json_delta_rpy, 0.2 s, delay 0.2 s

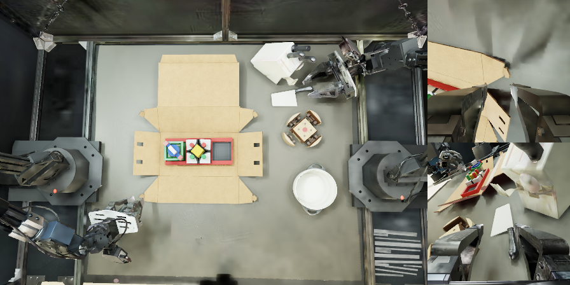R 255 -251 48, -29 91 -28, 90 17 -41, 44. L -84 250 54, 37 -31 -87, -2 94 -35, 27. Camera 4 4 860, 10 3 -99, 2 -100 -3

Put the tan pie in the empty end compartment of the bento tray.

{"right": {"position": {"x": -1.2, "y": 0.0, "z": 3.8}, "rotation": {"roll": 0.2, "pitch": 0.0, "yaw": 0.1}, "grip": 0.71}, "left": {"grip": 0.43}}
